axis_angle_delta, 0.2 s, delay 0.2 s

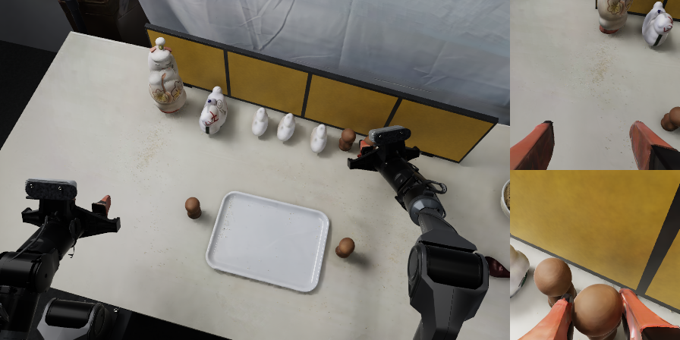R 556 -184 70, 74 39 -55, 46 -89 -1, 37. L 199 330 228, 74 14 -66, 17 -99 -2, 57. Camera -8 -48 985, 42 11 -90, 26 -97 0

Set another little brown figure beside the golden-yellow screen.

right position: 0.9 -0.5 -0.9; rotation: 0.09 -0.88 -0.47 1.7; gripper: 3.2
left position: 0.0 0.0 0.0; gripper: 5.8
